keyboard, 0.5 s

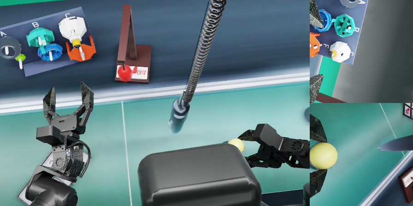R 257 1102 184, -53 82 22, 44 4 90, 54. L -258 976 362, -10 5 99, 96 -27 11, 87. Camera 1217, 0 96 29, 100 0 0

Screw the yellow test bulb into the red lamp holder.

R> a54 r37 s4 i1 e3 l1 x14 L> d63 f11 s38 e6 l9 x9
